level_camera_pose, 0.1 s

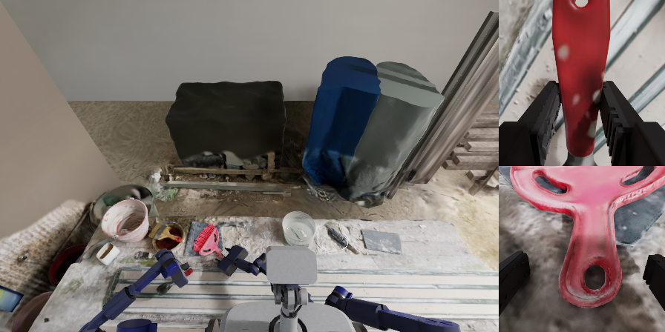R -177 1300 533, -62 60 50, 63 -1 78, 69. L -360 1233 401, 4 100 3, 57 0 -82, 22. Camera 1318, -2 74 68, 100 2 0
R456825383438560550563499578069 L410808350504600503557500418022

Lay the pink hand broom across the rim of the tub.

R455826384438560550562499578029 L410808350504600503557500418000
